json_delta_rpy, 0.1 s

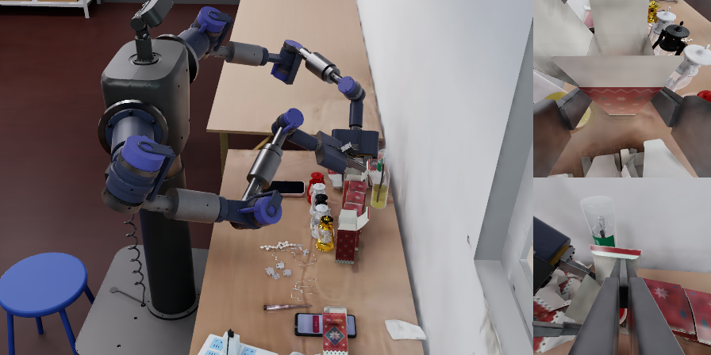R 579 148 176, 86 13 -50, 15 -99 -1, 0. L 555 184 107, 0 -77 -64, -100 0 0, 60. Camera 448 -1558 1290, -9 82 -56, 99 11 0

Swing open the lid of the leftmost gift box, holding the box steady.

{"right": {"position": {"x": -1.9, "y": 0.2, "z": 0.9}, "rotation": {"roll": -0.1, "pitch": -0.1, "yaw": -0.1}, "grip": 0.44}, "left": {"position": {"x": 0.5, "y": 0.6, "z": 0.0}, "rotation": {"roll": 0.0, "pitch": -0.1, "yaw": -0.3}, "grip": 0.84}}
